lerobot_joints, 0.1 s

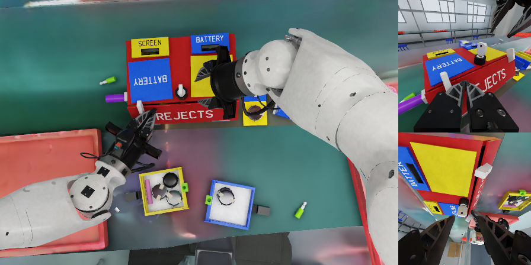R joints 33 -89 -76 -83 -76 22 -35, 462 39 192, 3 63 -77, -99 -11 -13, 45. L joints -4 -31 62 -116 -74 -32 32, 420 158 103, 79 -45 -41, -49 -87 0, 0. Camera 301 -1 868, 9 5 -99, 0 -100 -5
{"right_j1.pos": 33.3, "right_j2.pos": -89.4, "right_j3.pos": -75.7, "right_j4.pos": -83.5, "right_j5.pos": -76.4, "right_j6.pos": 22.5, "right_j7.pos": -35.3, "right_grip.pos": 55, "left_j1.pos": -3.5, "left_j2.pos": -30.8, "left_j3.pos": 61.5, "left_j4.pos": -116.1, "left_j5.pos": -73.9, "left_j6.pos": -31.8, "left_j7.pos": 31.9, "left_grip.pos": 0}

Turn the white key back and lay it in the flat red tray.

{"right_j1.pos": 32.2, "right_j2.pos": -89.7, "right_j3.pos": -75.0, "right_j4.pos": -81.4, "right_j5.pos": -75.0, "right_j6.pos": 20.7, "right_j7.pos": -37.4, "right_grip.pos": 56, "left_j1.pos": -3.5, "left_j2.pos": -30.8, "left_j3.pos": 61.5, "left_j4.pos": -116.1, "left_j5.pos": -73.9, "left_j6.pos": -31.8, "left_j7.pos": 31.9, "left_grip.pos": 0}
